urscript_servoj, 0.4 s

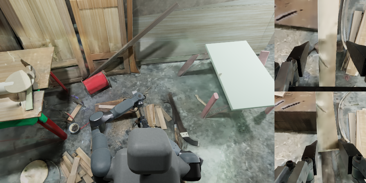R joints -51 69 -24 99 50 -33 44, 474 9 186, 68 20 -71, 29 -96 1, 31. L joints 0 -74 51 -66 -138 19 -74, 580 43 216, 19 5 -98, 30 -95 1, 56. Camera -105 39 1604, 53 -1 -85, -2 -100 -1
servoj([-0.8981, 1.1972, -0.4118, 1.7224, 0.8645, -0.5788, 0.7634]) # right
rq_move(176) # right
servoj([0.0038, -1.2872, 0.8925, -1.1493, -2.4107, 0.3331, -1.2896]) # left
rq_move(115) # left

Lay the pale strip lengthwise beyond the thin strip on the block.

servoj([-0.8839, 1.1929, -0.4298, 1.7217, 0.8813, -0.5688, 0.7728]) # right
rq_move(254) # right
rq_move(114) # left
